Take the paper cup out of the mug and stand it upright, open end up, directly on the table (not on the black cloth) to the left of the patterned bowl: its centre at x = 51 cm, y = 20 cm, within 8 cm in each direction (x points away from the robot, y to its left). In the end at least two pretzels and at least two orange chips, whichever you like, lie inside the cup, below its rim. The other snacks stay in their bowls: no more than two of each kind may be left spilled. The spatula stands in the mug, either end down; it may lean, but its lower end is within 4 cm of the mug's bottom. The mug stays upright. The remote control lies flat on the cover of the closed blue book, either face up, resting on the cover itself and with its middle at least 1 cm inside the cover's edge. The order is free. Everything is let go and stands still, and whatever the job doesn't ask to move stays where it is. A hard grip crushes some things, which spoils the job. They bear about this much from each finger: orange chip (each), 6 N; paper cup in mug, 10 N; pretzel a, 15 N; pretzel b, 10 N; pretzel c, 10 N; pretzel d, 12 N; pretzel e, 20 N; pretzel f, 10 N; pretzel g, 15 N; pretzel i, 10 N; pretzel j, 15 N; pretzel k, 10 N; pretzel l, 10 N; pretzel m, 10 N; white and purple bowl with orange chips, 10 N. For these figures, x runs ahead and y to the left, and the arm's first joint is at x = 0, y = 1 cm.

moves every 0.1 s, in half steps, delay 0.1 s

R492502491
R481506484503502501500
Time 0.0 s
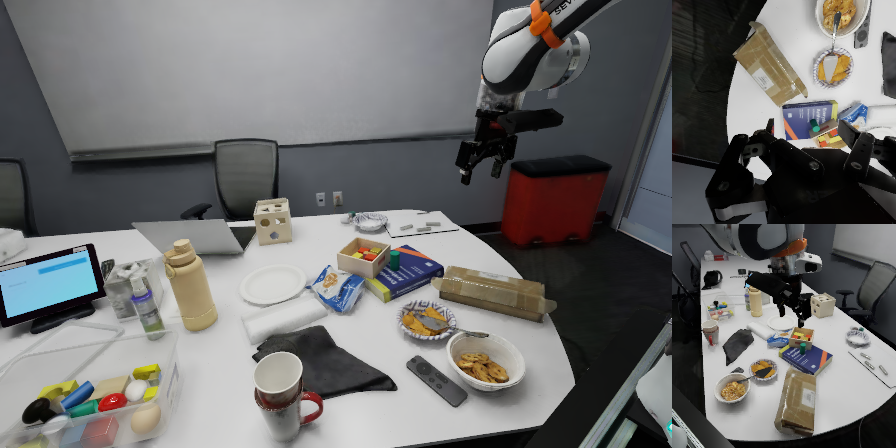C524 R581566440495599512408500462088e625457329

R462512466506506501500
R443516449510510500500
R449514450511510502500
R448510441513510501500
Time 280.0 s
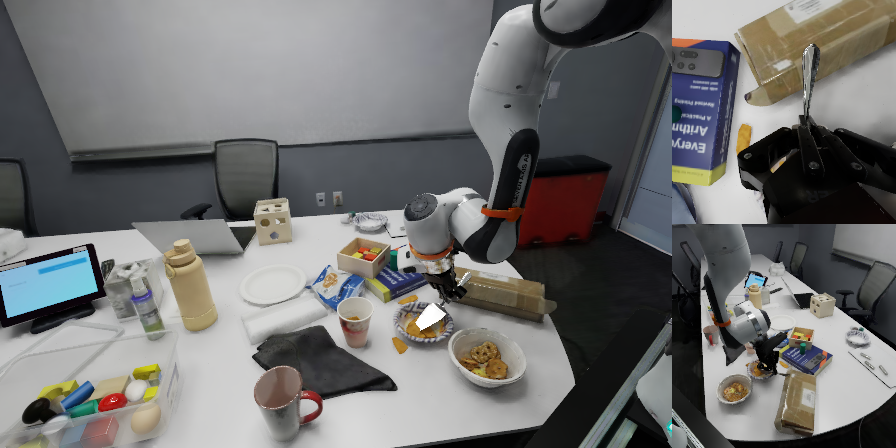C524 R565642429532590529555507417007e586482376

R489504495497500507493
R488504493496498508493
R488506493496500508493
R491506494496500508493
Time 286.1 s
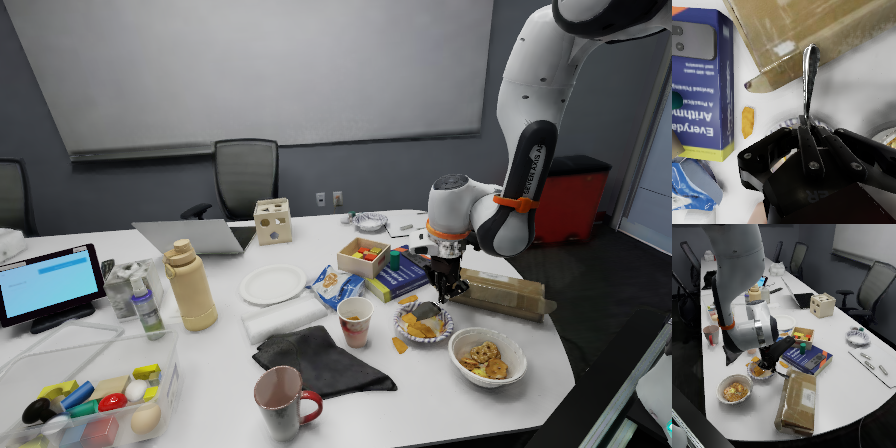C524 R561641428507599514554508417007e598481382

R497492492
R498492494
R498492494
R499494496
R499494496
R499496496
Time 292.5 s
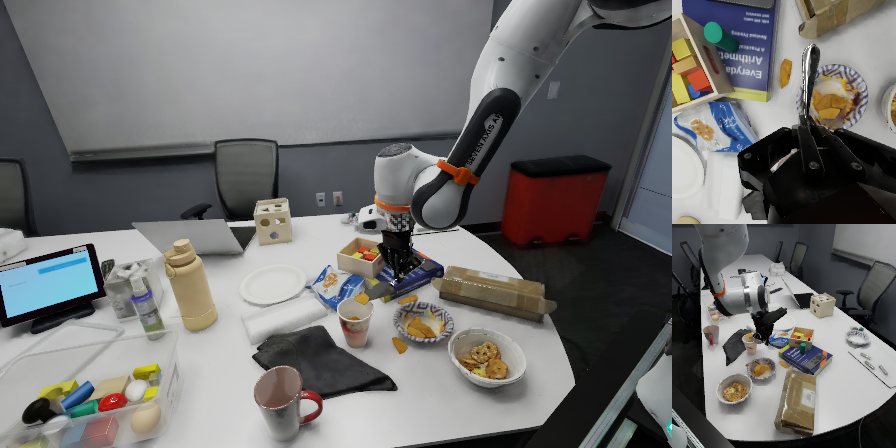C524 R531624428506599513557507418007e595477376

R481516508
R487514506
R496508508
R502502506
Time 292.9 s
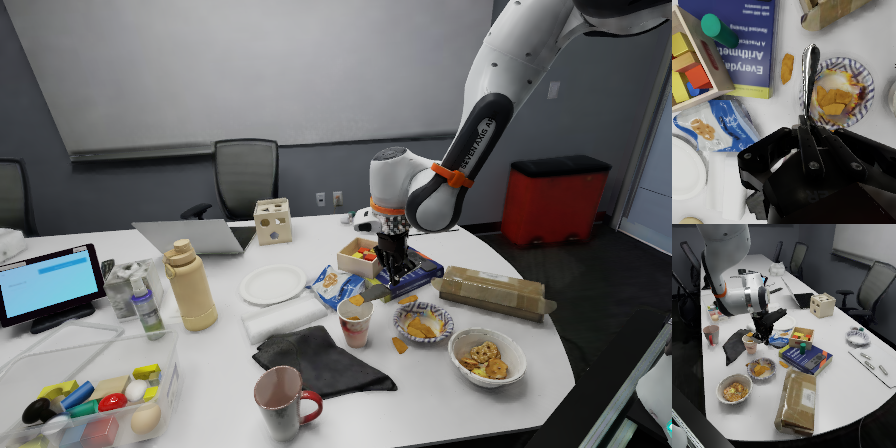C524 R528626428506599512556507417007e594479377

R505500507
R505498507
R505498507
R503498505
R503500505
R505500504
R505500504
R505500504
R505498504
R503498505
R503498505
R503498505
R505498504
R505498504503498498493
R502498503
R502496503505498494493
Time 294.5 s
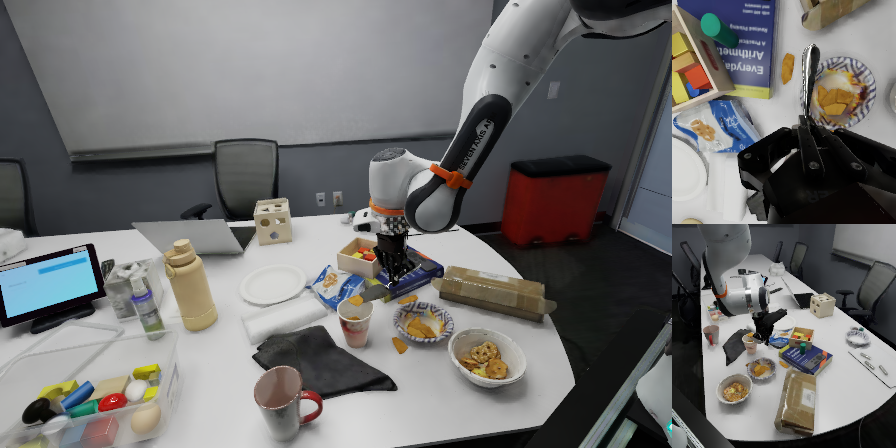C524 R528626429506599512556507417007e594479377

R502494503509498492493
R501492502509498489493
R501490502511500488493
R499490503511500488493
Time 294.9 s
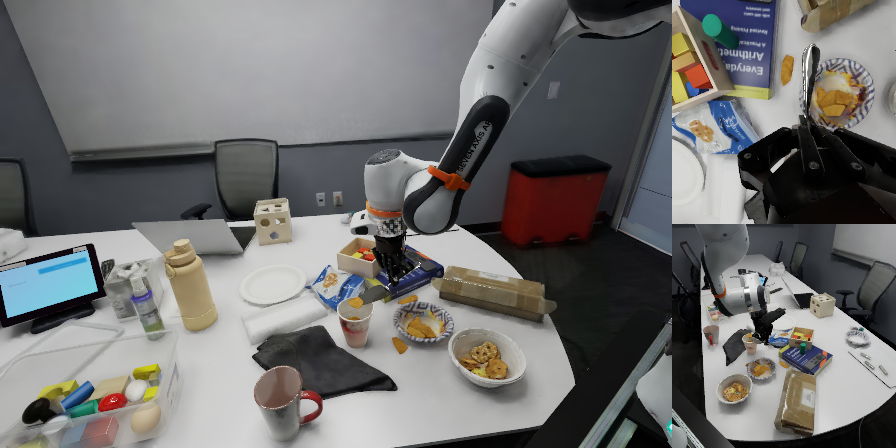C524 R528626428511598515556506417007e592479376

R501488504513500487493
R502488506513498487493
R502488506513498487493
R502486506513498487493
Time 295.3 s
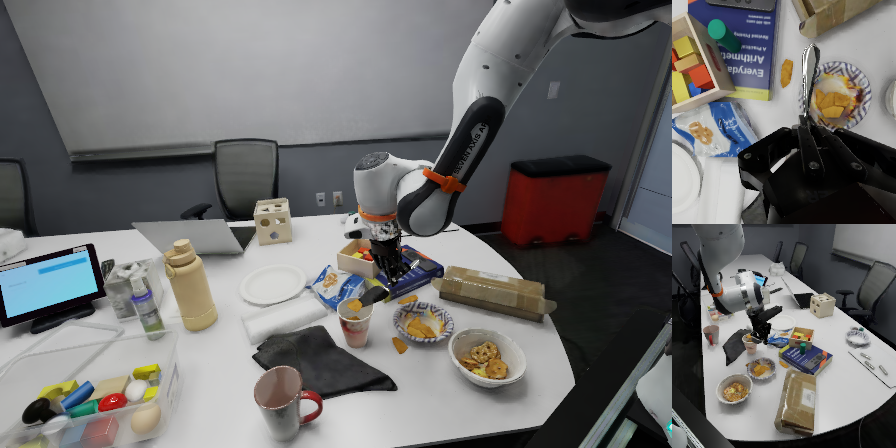C524 R527625427517597520556506418007e589479374

R502486506513498487493
R501484504513498487493
R501484504513498487493
R501484504514500485493
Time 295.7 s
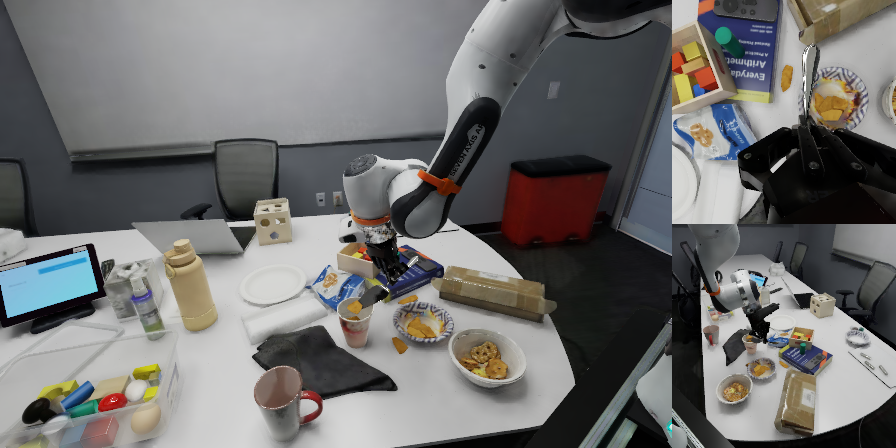C524 R527623427524594524557507418007e586479372

R501484504514500485493
R499484506514498485493
R499486506513498487493
R499488506513498487493
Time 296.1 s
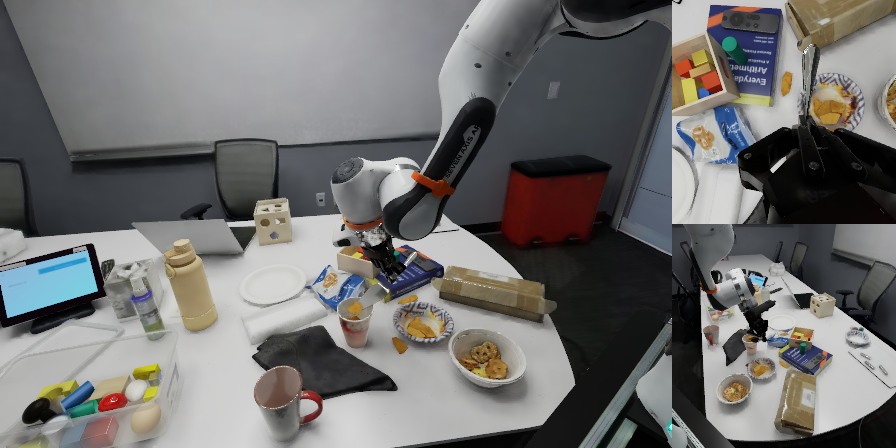C524 R526621426531590530557507418007e584479370

R497490507511498485493
R497490507513498484493
R495492506513498484493
R495492506514498485493
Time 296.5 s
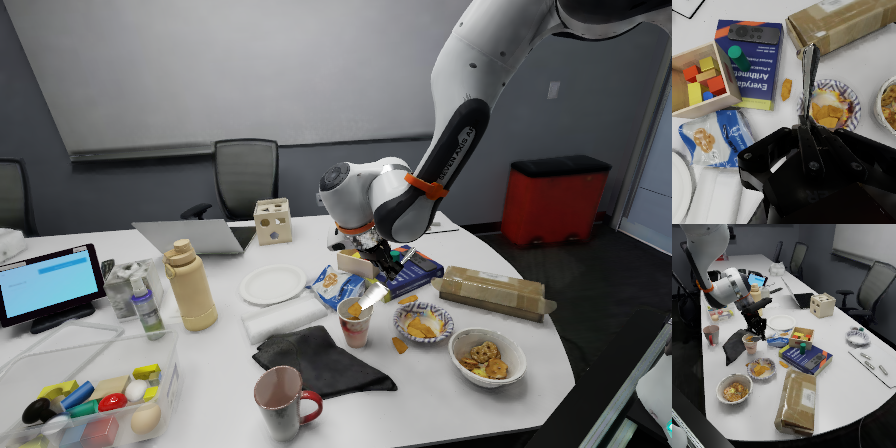C524 R526618426538586534558507419007e581480368

R493492505513500487493
R495490506511500485493
R495490506511498485493
R492490506513498484493
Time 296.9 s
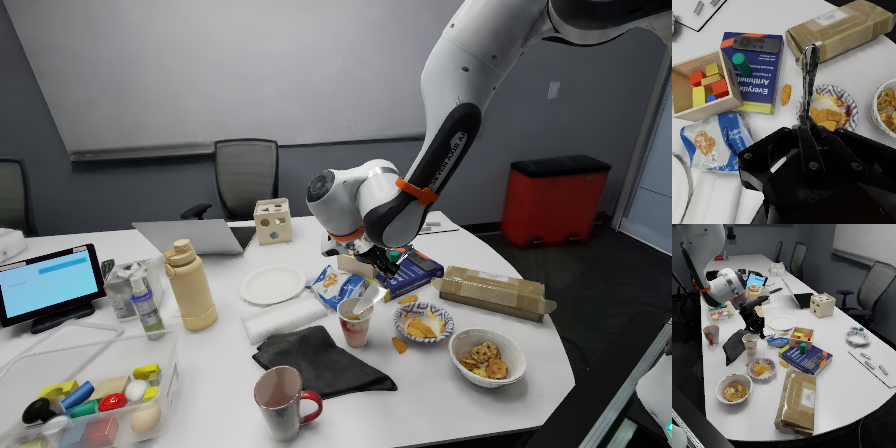C524 R525616425544581538558507419007e578482367

R492490506513498484493
R492492506513498484493
R492492506514498485493
R492492506514498485493
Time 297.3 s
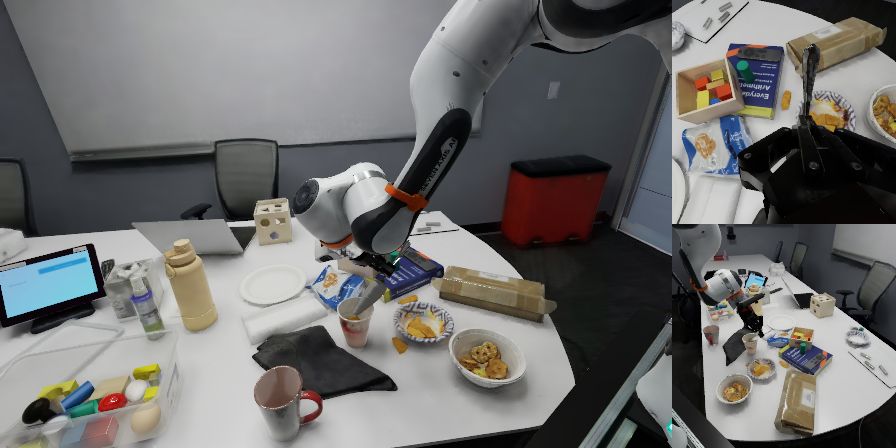C524 R524614424550575543559506420007e574484365

R492490506513498484493
R492490506513498484493
R492490506511500485493
R493492507511500488493
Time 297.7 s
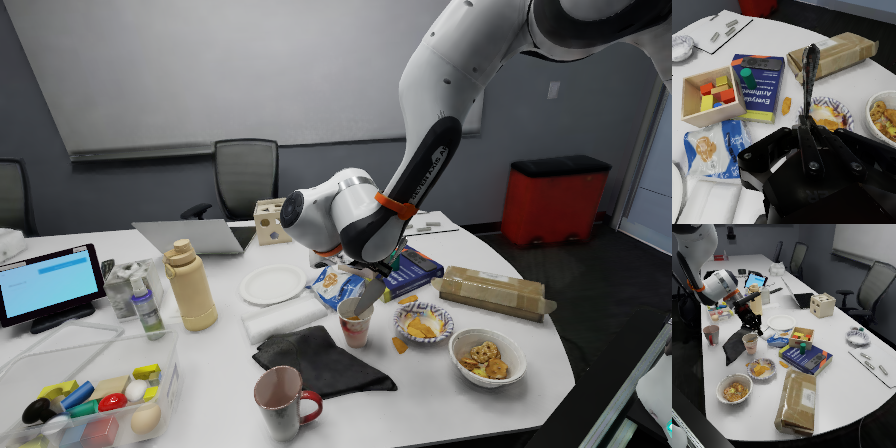C524 R523612423556569547560506420007e571486364

R494494509509498489493
R497496509507498493493
R500496510505498494493
R505490514
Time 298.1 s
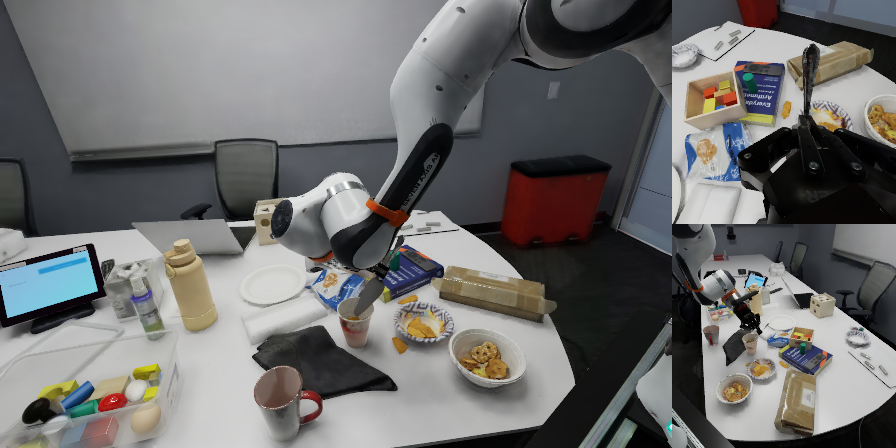C524 R522611423558565549560506420007e569488363

R507484514
R509476516
R513468515
R516462516
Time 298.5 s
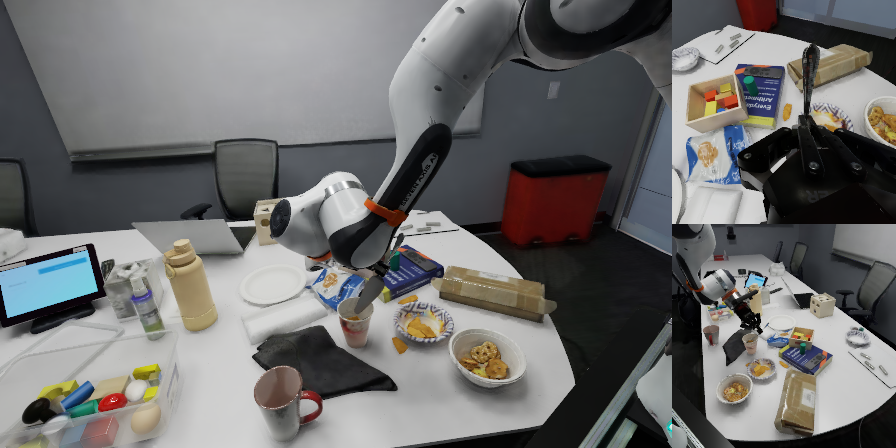C524 R522610424559564549559507420007e569488363

R519456516
R520454515
R523456513
R525464507498496497493
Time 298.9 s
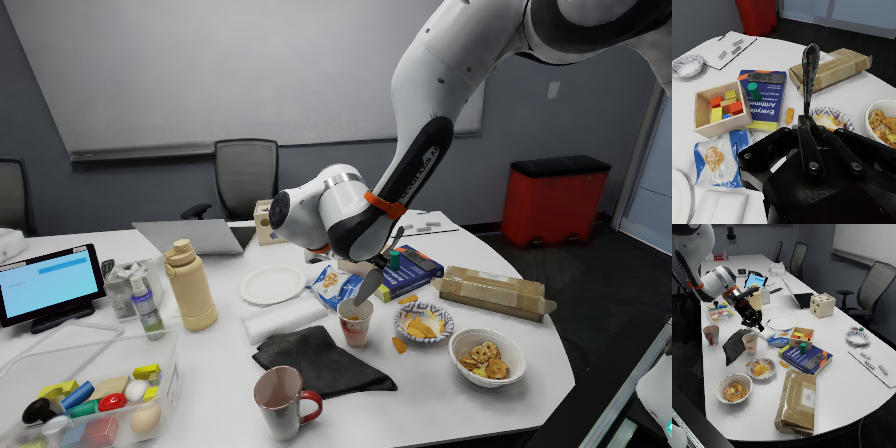C524 R522605426559563550559508419007e570486362

R525472505496496498493
R526480502496494498493
R524484500496494498493
R522488500496494498493
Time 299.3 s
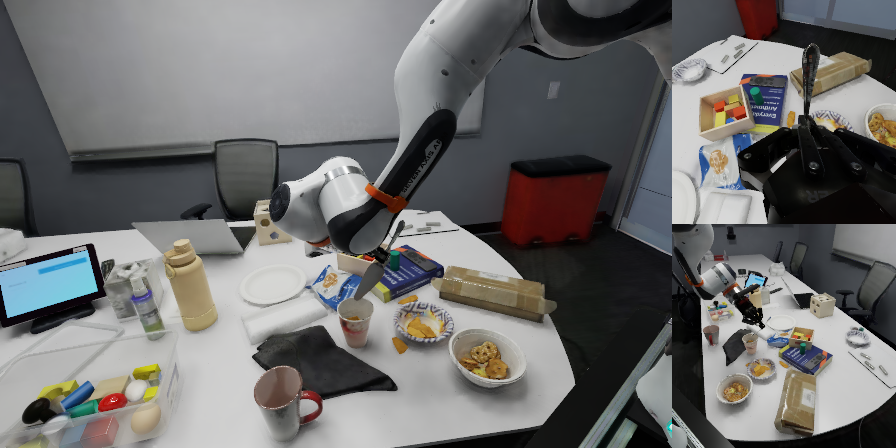C524 R523603427559563550558509419007e571485362

R520490501496494498493
R519490499496494498493
R517490500496494498493
R517490500496494498493
R517490500496494498493
R517490500496494498493
R517490500496494498493
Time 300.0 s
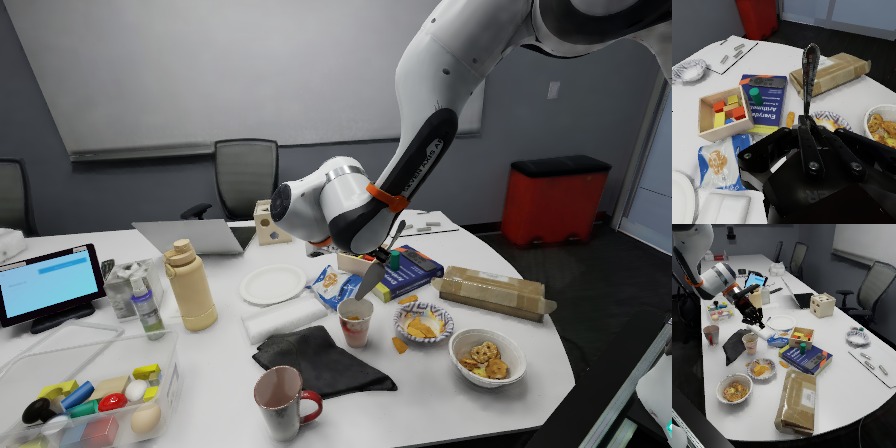C524 R524603427560563550559508420007e571484362

R516490501
R511492502
R504498502
hold
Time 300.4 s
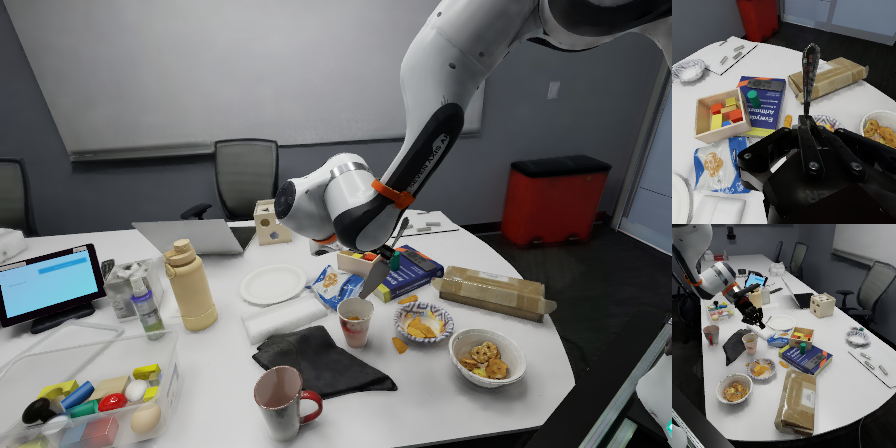C524 R526601426560563550560506420007e573483361

R494506502
R492508503
R492508503
R494506502
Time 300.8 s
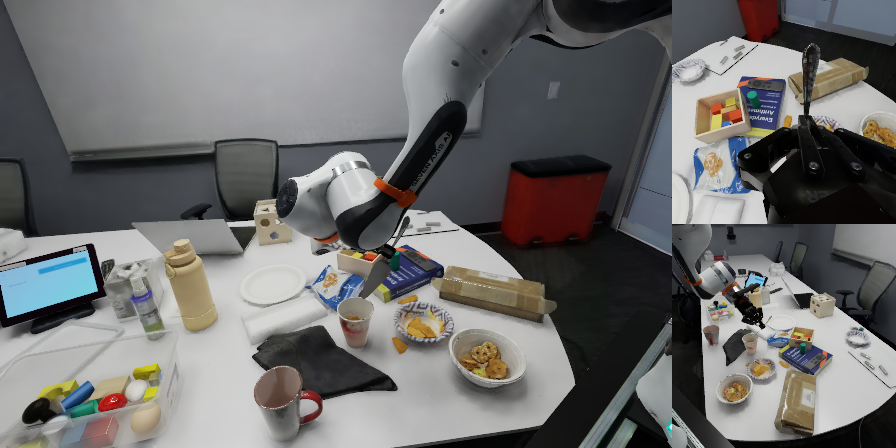C524 R526601426559563550561507421007e573482361

R497506502
R497504502
R497504502
R496504501
R496504501
R496504501
R496504501
R491496497500498500493
R484490491502494499493
R468474478505486494493
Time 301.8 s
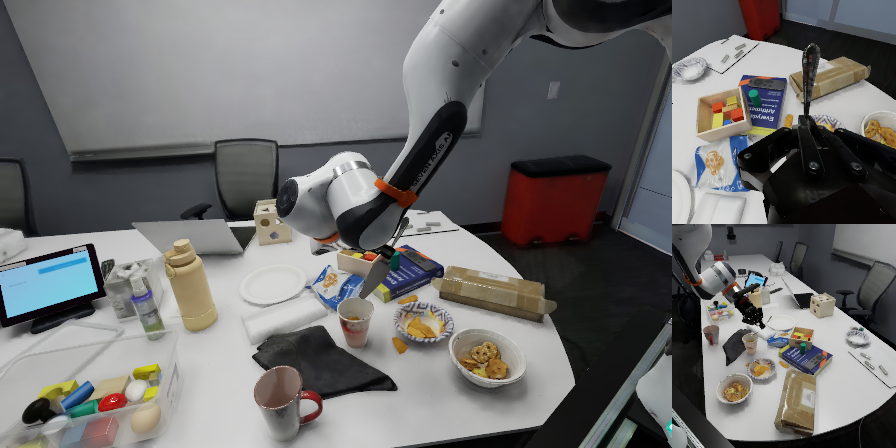C524 R526601427558563551561507421007e573482360

R453458464509478492493
R439452447512472489493
R435448438515468487493
R448456446514474488493
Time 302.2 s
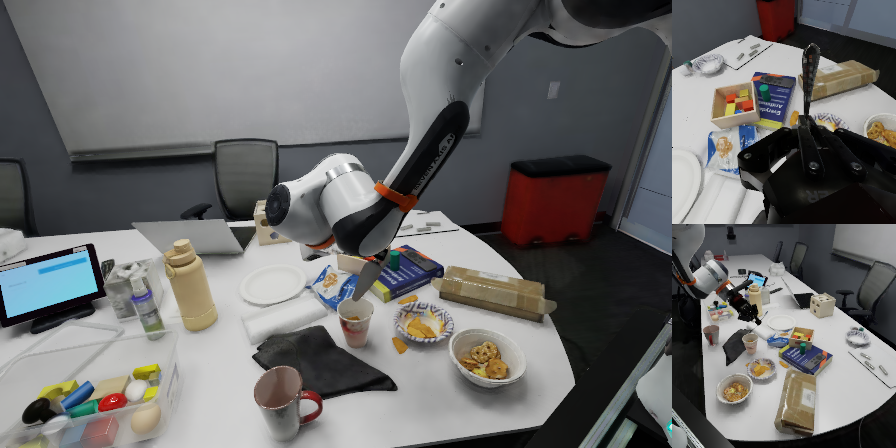C524 R516597421552560561572508431007e572481357

R450464445514472488493
R449472447515472487493
R454476451515474490493
R449480447516474489493
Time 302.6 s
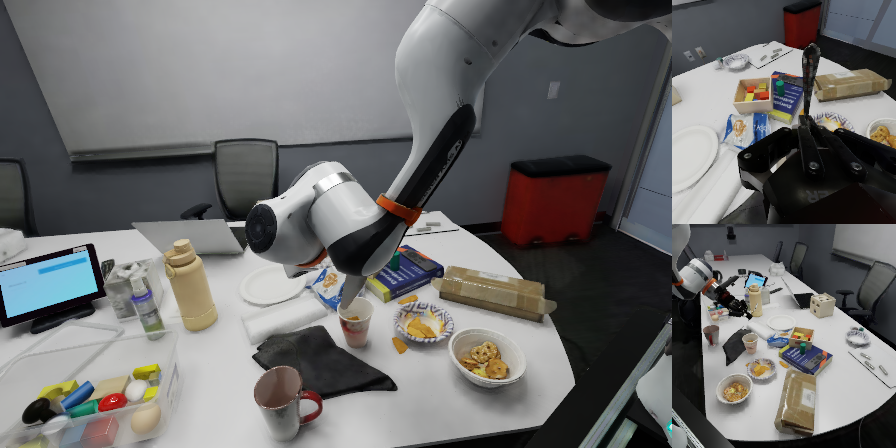C524 R507594413543554572582509444007e570481352

R444482444518472490493
R448486449518474490493
R443490445518474490493
R439492443518472490493
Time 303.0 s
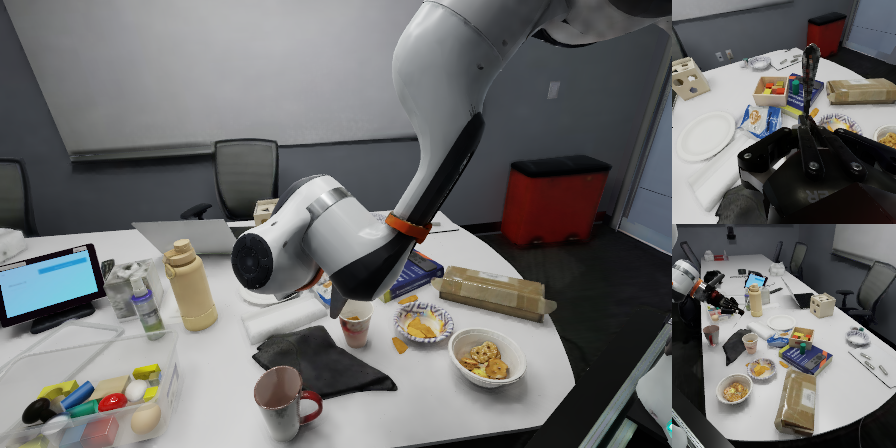C524 R498591405532547582591510459007e567482347

R443494449518476490493
R439492447518474490493
R435492445519472492493
R439492450519476492493
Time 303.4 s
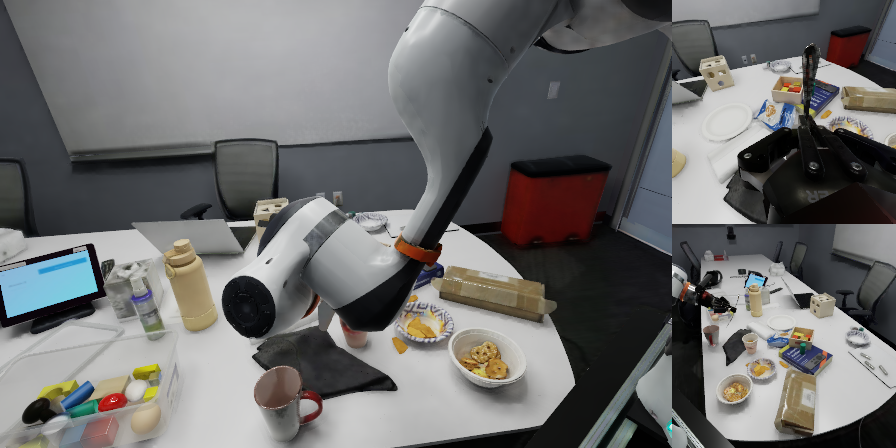C524 R488590396519541589597509475007e565483342

R435492445519474492493
R430492444519474492493
R434492450517476493493
R432496447517478493493
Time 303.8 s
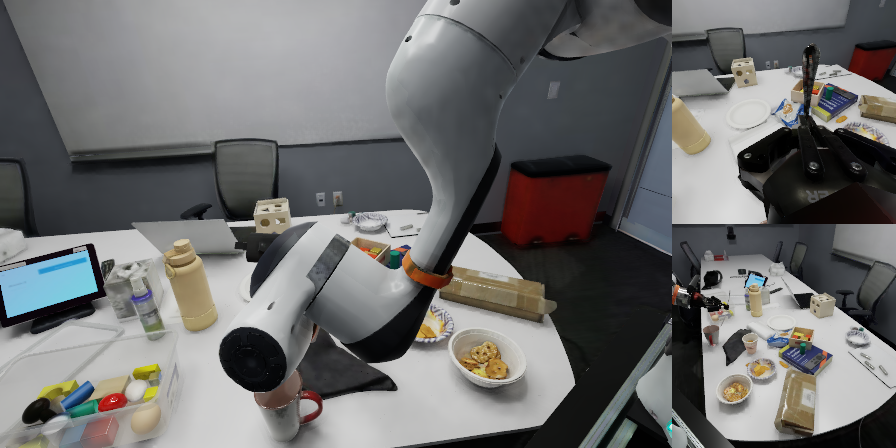C524 R479589388505534594599507492007e563485338

R431498445517478493493
R443500456515484494493
R449508457515486497493
R455512463513490498493
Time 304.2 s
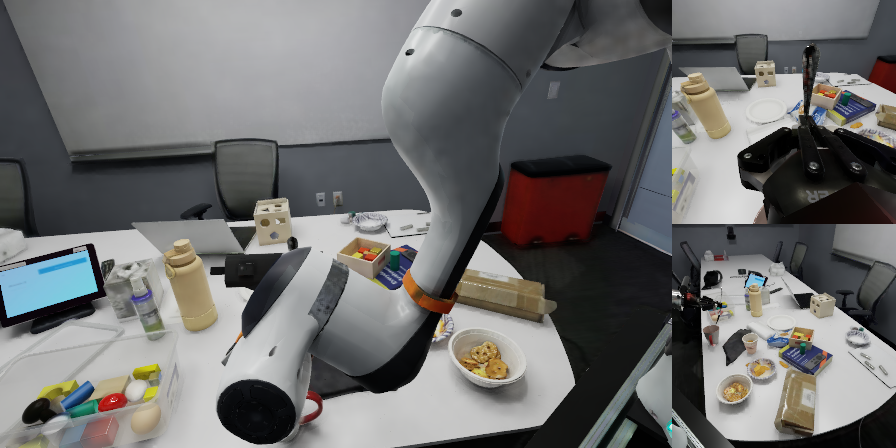C524 R471589380493529596600505506007e560487335

R457512466512492499493
R467510477510496500493
R471508479510498500493
R474506484510498500493
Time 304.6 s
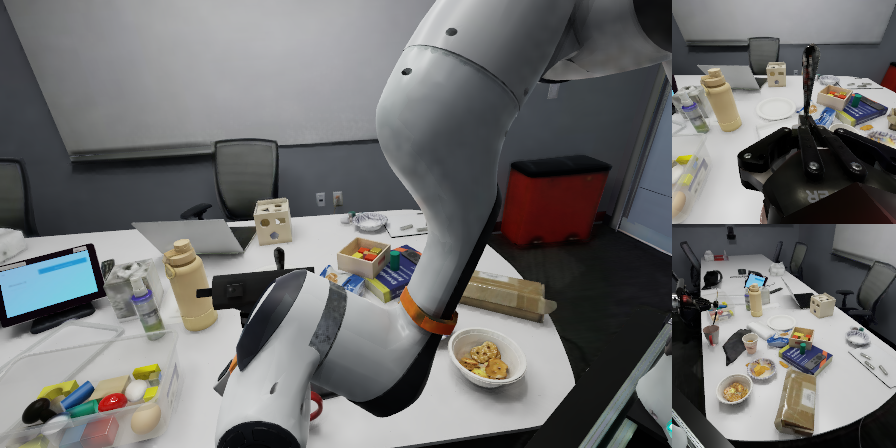C524 R467591376487527596599504512007e558489333

R474506484510500500493
R477506484510500500493
R478506486508500502493
R483504490508502502493
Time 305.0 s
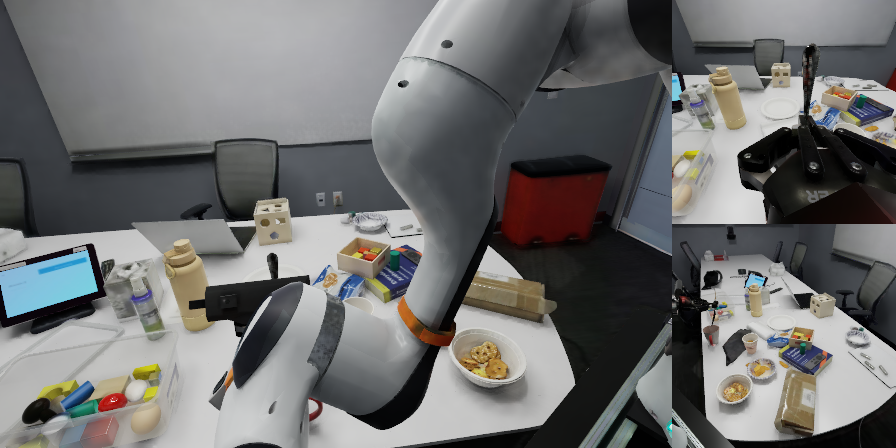C524 R464592373485525596599504515007e557491332

R483504490508502502493
R483504490508502502493
R483502490508502502493
R487500495508502502493
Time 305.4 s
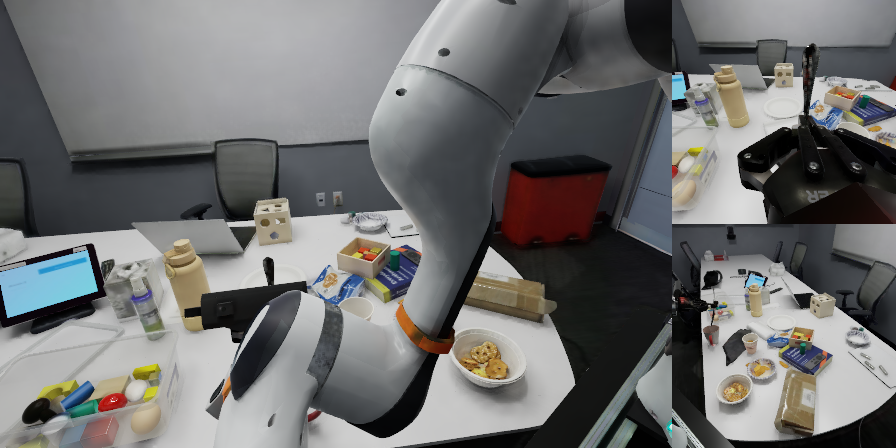C524 R463593372483524595599504516007e556492332

R491500497508504502493
R492498498506504501493
R493498500506504501493
R493498500506504501493
R493498500506504501493
R493498500506504501493
R493498500506504501493
R493500500506504501493
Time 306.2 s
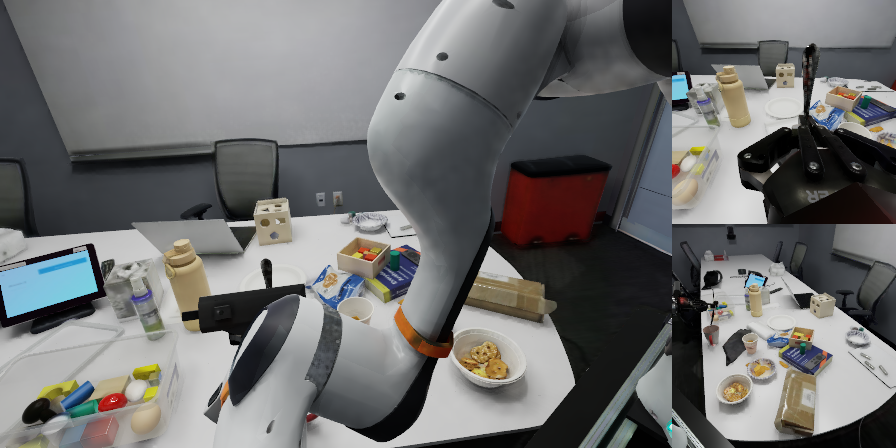C524 R462593372483523596599504516007e555493331

R494502499
hold
hold
hold
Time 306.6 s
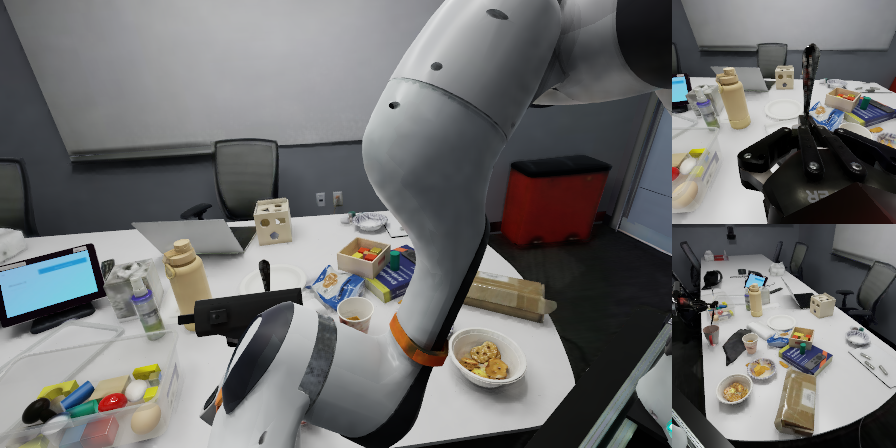C524 R462593371484522596599504516007e555495331

hold
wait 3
R502506499
R503512498
R502530496
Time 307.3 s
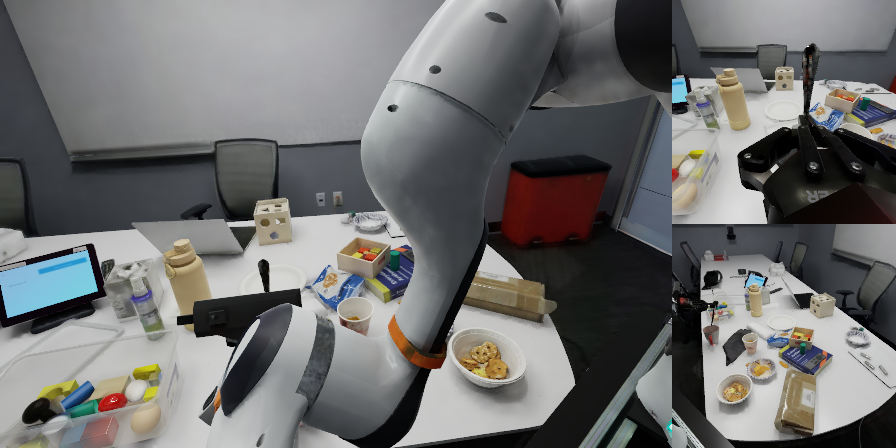C524 R461593371484521596599504515007e554496330

R502544492
R500558490
R499566488
R498570489
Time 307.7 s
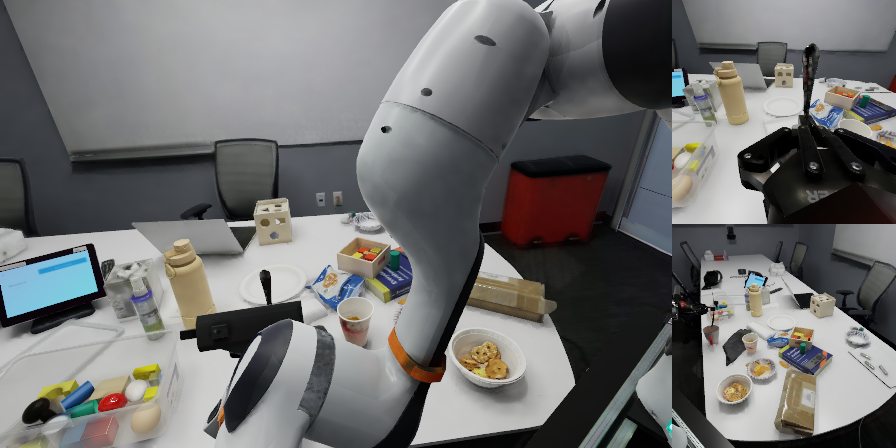C524 R462600370484522596599501516007e552499330

R496572491500502507493
R496568491500502507493
R494560492500500507493
R494542495500500507493
